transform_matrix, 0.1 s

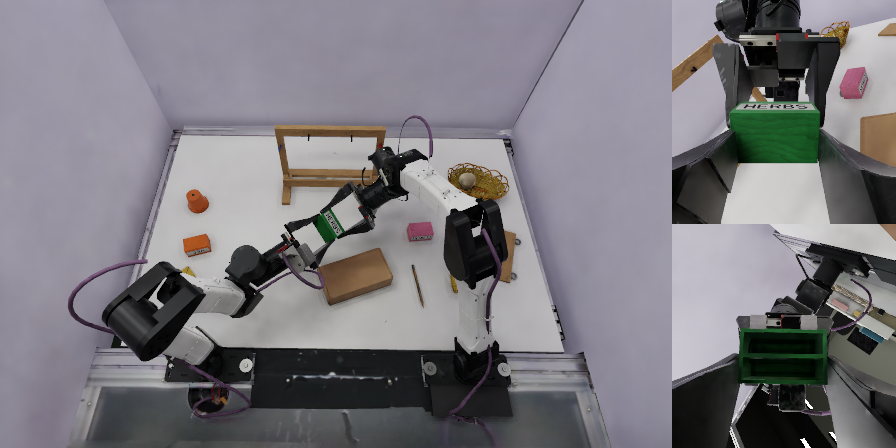R 304 12 194, -31 81 -49, -68 -55 -48, 64. L 278 40 200, 53 -83 17, -69 -54 -48, 64. Camera -149 10 974, 50 0 -87, 1 -100 1
right matrix: 0.662 -0.683 -0.309 0.304 -0.187 -0.549 0.815 0.012 -0.726 -0.482 -0.491 0.194; gripper: 0.064
left matrix: -0.490 -0.692 0.530 0.278 -0.141 -0.537 -0.832 0.040 0.860 -0.483 0.166 0.200; gripper: 0.064

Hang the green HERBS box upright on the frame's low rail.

right matrix: 0.662 -0.683 -0.309 0.303 -0.187 -0.549 0.815 0.012 -0.726 -0.482 -0.491 0.194; gripper: 0.050
left matrix: -0.491 -0.691 0.531 0.278 -0.141 -0.538 -0.831 0.040 0.860 -0.483 0.166 0.200; gripper: 0.054
